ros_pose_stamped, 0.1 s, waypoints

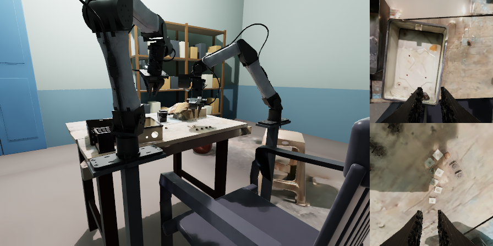R 246 -62 52, 1 1 -100, 70 72 2, 19. L 203 215 185, 36 -1 -93, -6 -100 -1, 22. Camera -519 575 245, 78 -58 -23, -59 -81 0
right_pose: {position: {x: 0.2462, y: -0.0618, z: 0.0521}, orientation: {x: 0.375, y: 0.927, z: 0.009, w: 0.004}}
right_gripper: {position: 0.0190}
left_pose: {position: {x: 0.2030, y: 0.2151, z: 0.1850}, orientation: {x: -0.982, y: 0.031, z: -0.184, w: 0.001}}
left_gripper: {position: 0.0218}

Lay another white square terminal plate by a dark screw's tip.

right_pose: {position: {x: 0.2495, y: -0.0623, z: 0.0459}, orientation: {x: 0.399, y: 0.917, z: 0.000, w: 0.004}}
right_gripper: {position: 0.0192}
left_pose: {position: {x: 0.2035, y: 0.2152, z: 0.1853}, orientation: {x: -0.983, y: 0.034, z: -0.183, w: 0.000}}
left_gripper: {position: 0.0209}
